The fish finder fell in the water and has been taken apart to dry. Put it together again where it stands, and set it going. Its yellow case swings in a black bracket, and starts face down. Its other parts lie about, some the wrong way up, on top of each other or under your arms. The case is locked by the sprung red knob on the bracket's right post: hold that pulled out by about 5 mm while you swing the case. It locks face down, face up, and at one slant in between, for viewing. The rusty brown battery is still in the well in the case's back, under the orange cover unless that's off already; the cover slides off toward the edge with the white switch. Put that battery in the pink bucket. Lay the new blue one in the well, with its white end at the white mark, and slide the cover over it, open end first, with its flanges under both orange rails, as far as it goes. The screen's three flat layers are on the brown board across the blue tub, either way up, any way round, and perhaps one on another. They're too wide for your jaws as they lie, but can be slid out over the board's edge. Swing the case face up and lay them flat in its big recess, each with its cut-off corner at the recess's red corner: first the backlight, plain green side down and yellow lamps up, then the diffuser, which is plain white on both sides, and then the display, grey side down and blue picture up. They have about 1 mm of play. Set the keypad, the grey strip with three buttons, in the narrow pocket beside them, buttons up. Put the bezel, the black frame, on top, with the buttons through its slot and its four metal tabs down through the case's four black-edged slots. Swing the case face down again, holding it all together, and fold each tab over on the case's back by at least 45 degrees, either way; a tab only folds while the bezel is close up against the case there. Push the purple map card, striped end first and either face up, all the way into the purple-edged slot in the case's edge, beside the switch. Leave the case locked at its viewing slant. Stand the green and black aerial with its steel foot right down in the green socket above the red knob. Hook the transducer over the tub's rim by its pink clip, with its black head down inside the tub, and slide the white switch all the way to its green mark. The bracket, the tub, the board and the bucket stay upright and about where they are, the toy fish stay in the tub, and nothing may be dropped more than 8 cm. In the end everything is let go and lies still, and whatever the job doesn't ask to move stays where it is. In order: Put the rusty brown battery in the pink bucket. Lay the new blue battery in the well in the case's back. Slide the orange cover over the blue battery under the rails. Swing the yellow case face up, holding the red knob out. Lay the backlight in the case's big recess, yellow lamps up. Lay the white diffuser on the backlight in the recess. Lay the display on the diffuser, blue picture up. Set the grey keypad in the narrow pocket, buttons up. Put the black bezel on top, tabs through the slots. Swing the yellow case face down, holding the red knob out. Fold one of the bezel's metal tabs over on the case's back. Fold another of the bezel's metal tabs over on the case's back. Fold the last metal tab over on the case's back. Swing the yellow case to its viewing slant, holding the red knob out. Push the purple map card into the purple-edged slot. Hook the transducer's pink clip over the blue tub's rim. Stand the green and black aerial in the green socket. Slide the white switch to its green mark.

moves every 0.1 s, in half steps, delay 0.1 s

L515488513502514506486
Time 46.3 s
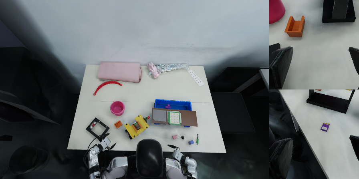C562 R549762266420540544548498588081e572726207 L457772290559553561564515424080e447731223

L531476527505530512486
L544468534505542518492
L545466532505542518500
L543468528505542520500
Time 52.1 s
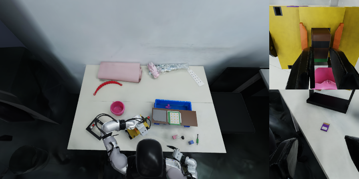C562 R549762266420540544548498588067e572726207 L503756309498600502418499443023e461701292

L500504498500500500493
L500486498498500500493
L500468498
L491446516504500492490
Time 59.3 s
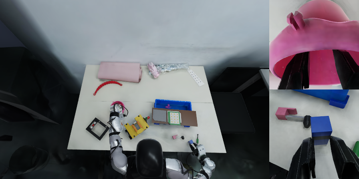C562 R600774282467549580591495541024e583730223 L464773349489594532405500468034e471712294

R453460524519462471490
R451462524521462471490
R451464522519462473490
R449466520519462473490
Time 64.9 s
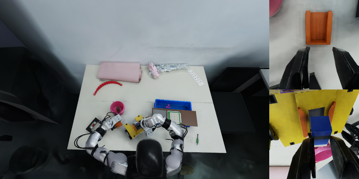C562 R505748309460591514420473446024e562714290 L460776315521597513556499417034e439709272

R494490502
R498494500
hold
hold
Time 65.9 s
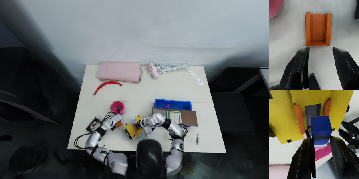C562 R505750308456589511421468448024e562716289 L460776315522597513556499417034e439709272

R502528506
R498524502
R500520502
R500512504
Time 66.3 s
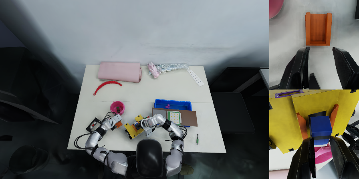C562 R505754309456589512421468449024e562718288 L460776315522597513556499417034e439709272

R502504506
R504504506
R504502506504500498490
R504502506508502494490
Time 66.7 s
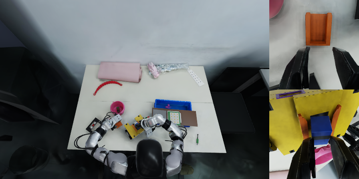C562 R505754309456589511421467448024e562719288 L460776315522597513556499417034e439709272

R502504504516502489490
R500506502521504487490
R498508500525504485490
R498510496525504485490
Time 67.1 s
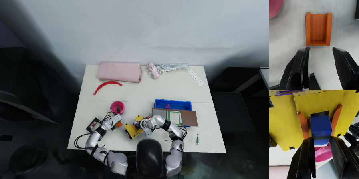C562 R505754309460590520419476446024e562719288 L460776315522597513556499417034e439709272

R498512496525504485490
R498514496525502487490
R498514496525502487490
R498510498518500491490e498496502
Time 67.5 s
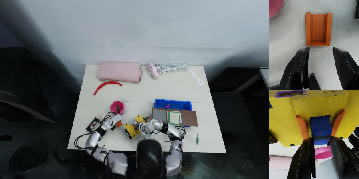C562 R504755308468588535417492445024e561721288 L460776315522597513556499417034e439709272

R500506498510500494490e500490504
R502506500
R500506500
R500504502
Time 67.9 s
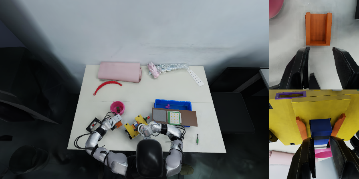C562 R504755308470588537417495444024e561720288 L460776315522597513556499417034e439709272

R500504502
R500504502
hold
hold
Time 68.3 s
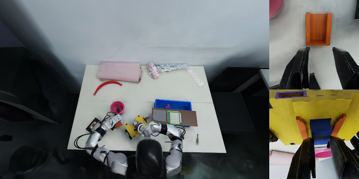C562 R504755308470588537417495445024e561720288 L460776315522597513556499417034e439710272

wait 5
R504496498500502500514 L502516502502502500530
R506492496500502500512 L504530504502502500530
R506488492500500500508 L508536508502502500518
R504488494e510478504 L504528508
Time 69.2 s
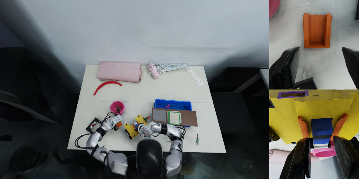C562 R505754308471587539416497445034e561719288 L461780315523597513555499417063e439712272

R504484492e512470505 L502520504
R506486490 L500516502
R501490482494498502500 L502514502
R501488486 L504512502
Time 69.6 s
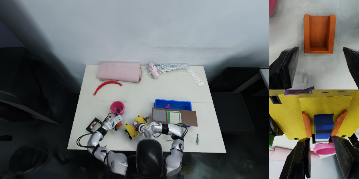C562 R506752307471587539417497445034e563716289 L461782316522597514556499417064e440714273

R504486490 L502510502
R504484494e510470504 L502512502
R504484494e510466504 L502512502
R504492492 L502510500
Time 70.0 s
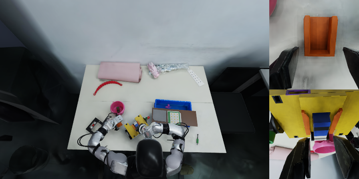C562 R507749307471587540417498445034e563714289 L461784316522597514556499417064e441714273

R499502488 L502506500
R500500494 L502504500
L502504500
hold
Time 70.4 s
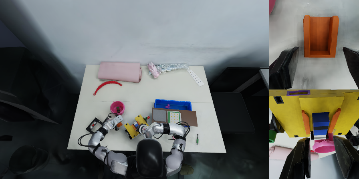C562 R507749306471587539417497445034e564711289 L461784316522597514556499417064e441715274

hold
hold
hold
hold
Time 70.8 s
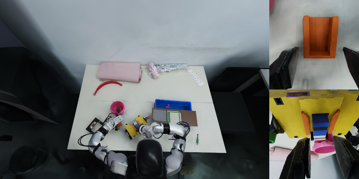C562 R507749306471588538417496445034e564711289 L462784316522597514555499417064e441715274

hold
R500500500500500500522 L500500500500500500460
R500500500500500500522 L500500500500500500460
R500500500500500500512 L500500500500500500460
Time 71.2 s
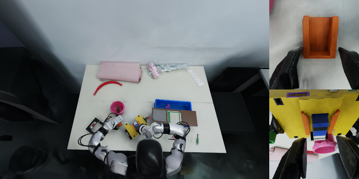C562 R507749306471588538417496445054e564711289 L462784316522597514555499417043e441715274

L500500500500500500460
L500498500500500500460
L500498500500500500460
hold
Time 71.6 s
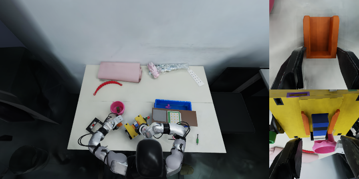C562 R507749306471588538417496445055e564711289 L462784316521597514555500417043e440714273

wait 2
L502470502
L504440502500500496490
L504446502
L522446507497496480490
Re502482502 L537442512495494468490
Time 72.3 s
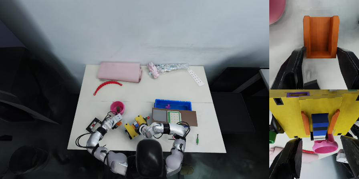C562 R507749306470588538417496445055e565711289 L463775317527596513555496417043e439710273

Re504480502 L531446515497492472490
R504492490499496514500 L531444519499492468490
R505482478497490530500 L537436520498492462490
R503476484501492526500 L529448519501494470490
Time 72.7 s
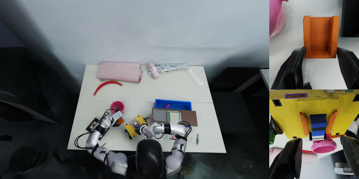C562 R508749304464586535418488445055e568710288 L468767319541590512557485419043e439708273

R499470484505488528500 L533446517499494468490
R497468480504486534500 L537442514496492462490
R505464482504486542500 L545432516496492454490
R501460484506484546500 L547434512496492452490
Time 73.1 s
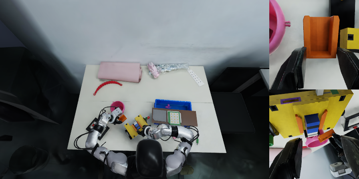C562 R509745300446578532425472440055e577711281 L474758321558581512556472422043e439707274

R502462490506484546500 L548436510498494450490
R504464498508484544500 L550438506498496450490
R506466506508486544500 L548442502496498450490
R508468510508486544500 L548444500496498450490
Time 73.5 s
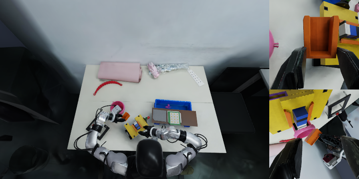C562 R510740299422557527442452435055e586714271 L482748321579561512547453425043e439708273

R509472518508488544500 L548446498496498448490
R509472524508488546500e511526467 L548446496496496448490
R509472530506490546500 L548446494498496448490
R512472534504492544500 L548448490498496448490e499534488
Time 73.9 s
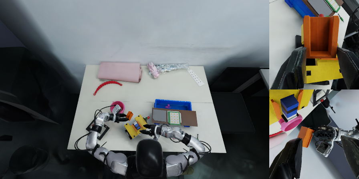C562 R510737302409536522459439432055e588717266 L489742320591540512536440428043e439711272

R512474536502492544500 L549452484498498448490e499538484
R512478536500492544500 L549452482500496450490
R512480538500490544500 L547456476502494450490
R512482538500490542500 L551460470502494448490
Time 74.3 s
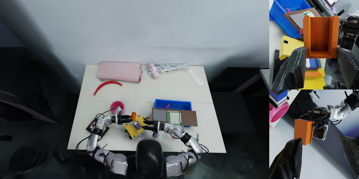C562 R512732308402510518480431431055e586722266 L497738316598515514520430432043e439718269

R502486536498492538500 L547462470502494450490
R493484530498494534500 L541464474502496458490
R489486525499494526500 L531470479500496466490
R487492517501496514500 L520476489501496478490
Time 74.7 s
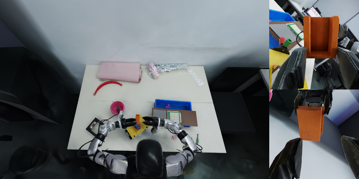C562 R511730314402489515498426432055e582727269 L504735311598491517505426433043e439724264

R482494507502498506500 L508484498501498488490e508520492
R480494501 L502486502502500494490e506516496
R482494499 L500492500
R482494497 L498496500
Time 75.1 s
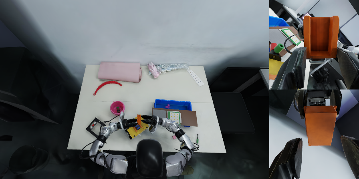C562 R508729315402486515500426433055e579729271 L505733310598487517502426432043e440727263

R482494499
R482492497
R482492497
R488494499
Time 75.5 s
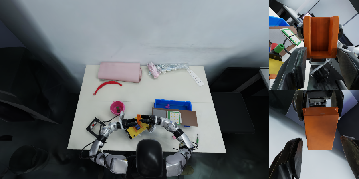C562 R506729316402486515500426433055e578729272 L505733311598487518502426433043e440727263

R492494496
R496494496
R496496496
R496496496
R496496496
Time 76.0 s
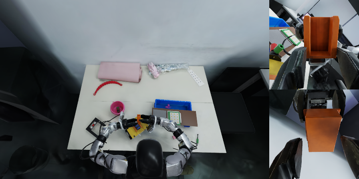C562 R505729316402486515500426432055e577729273 L505732310597486517502426433043e440727263

R498496496
R498496496
R498498498
R500498498
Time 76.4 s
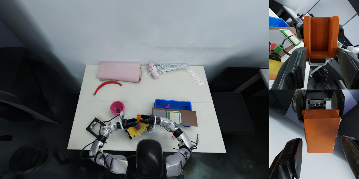C562 R505729315402486514501427432055e577729273 L505732310597486517501426433043e440727263

hold
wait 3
R500500500498500502460
R498498500498502504460
R500498500498502504460
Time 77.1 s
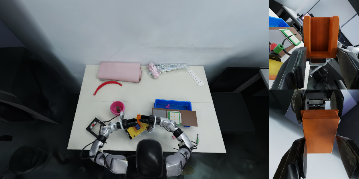C562 R505729315402486514501427432036e577729273 L505732310598486517501426433043e440727263

R498496500498502504465
R498496500500502502465
R498496500500500502465
hold
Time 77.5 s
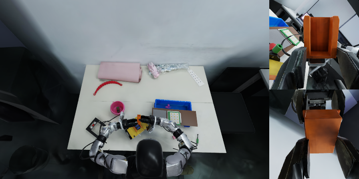C562 R505729315402485515501427432036e577729272 L505732310598486517501426433043e440727262

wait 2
L484504497500498500522
L468506493500498500522
R502506494497500486490 L454510490502492510519
R506518490497502468490 L450508490507486520500
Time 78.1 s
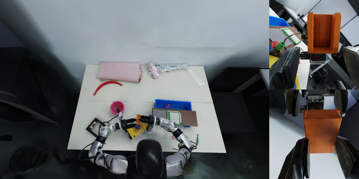C562 R505729315402489515498426432036e578728272 L499735309597489521507426433064e438724259

R505524482496502456490 L462504490509480528500
R505526480496502454490 L476498493511478530500
R505528480496502456490 L486492495511476528500
R507528482496504456490 L488494497511476530500e488474458
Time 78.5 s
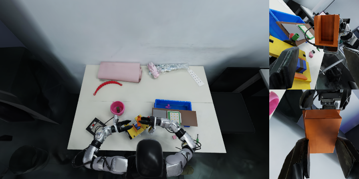C562 R506732312402515516478429433036e581723273 L494737308593507535530431434064e434718251

R507530482494504454490 L486494497511476530500e490476458
R507532480494504452490 L482496497511476532500
R509534480494504454490 L476502495512476536500
R511536479494504454490 L472502497512476536500
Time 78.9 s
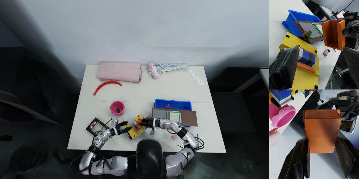C562 R506735309409537517461435435036e582718274 L490738307585521549550440438064e433714244

R511536481492504454490 L462506498510476536500
R511536479492504452490 L454510496508478534500
R513536483492506456490 L440518495505480532500
R513534481492504460490 L430522495501482530500
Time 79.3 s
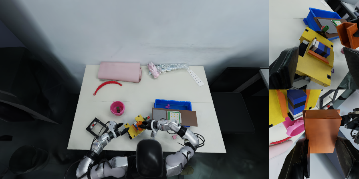C562 R508740306423562518443448437036e581713278 L480741306569536562572454447064e433709236

R511530487495504468490 L434524495499484526500
R511528487495504468490 L430526493497484526500
R511528487494504466490 L423530489495482526500
R512524489495504468490 L427530489495484524500
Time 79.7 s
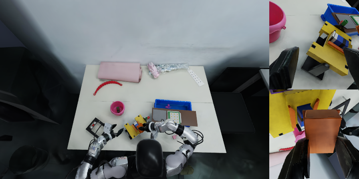C562 R509743303435574517435457438036e579710281 L470745305558545568582463455064e434707231

R512526489494506466490 L425522485497482528500
R512530489494508462490 L419518480497480530500
R512524491497506470490 L439514483497484524500
R512526491495506468490 L443506483501484526500
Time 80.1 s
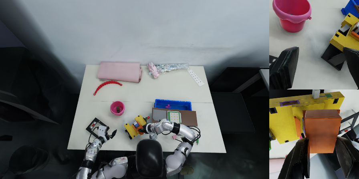C562 R510746300452586517426470439036e574707285 L457748302541553574591477466064e436705225

R514524493497506468490 L443504479501484526500
R510520494497506472490e473500517 L447504478501484524500
R514522497497508474490e479504513 L457500484501488522500
R510518500497508478490 L463500484501490520500
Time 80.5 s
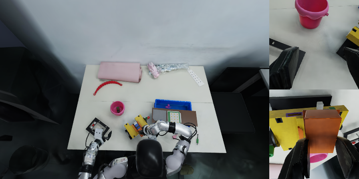C562 R510749298465593515422481440036e569706288 L449747300527556578596489475064e438704220

R510516502499506478490 L463502482499490518500
R510514502499506482490 L467502483499492514500
R508512502499506484490 L473504487499492512500
R508510504499506488490 L477504487498494510500
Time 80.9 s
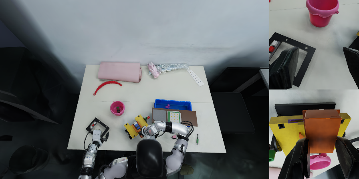C562 R511750297474595515420487441036e566706289 L444747298519556580598496479064e439704218

R508510504499504486490 L485506489498498508500
R508512502499504482490 L492506490
R508514500499506478490e474474509 L496506492
R510516500499506478490e474470509 L496508492
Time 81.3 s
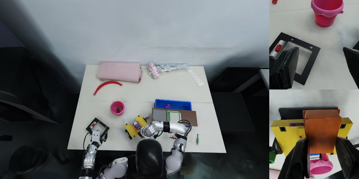C562 R511751296482597514420494441036e563704290 L443746298517556581598499480064e440704217

R512516501499506480490 L496508492
R508514500497506488490 L496508492
R506506506500506494490 L496506492
R506502510 L496504494
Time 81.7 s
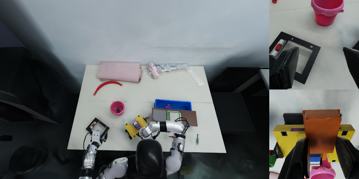C562 R512753295489599513418499442036e560701291 L443747298517557580598499480064e440704217

R504502510 L498502496
R504502510
R504502508
R502502504
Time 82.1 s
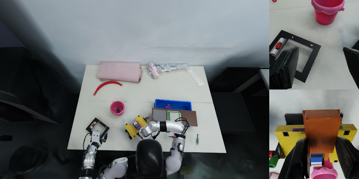C562 R512753295490599513418499443036e560702291 L442747297516557580598499481064e440703217

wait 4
R500506502
R500512504
R500516506500502498490
R498516506e492494502
R494512510e488488503
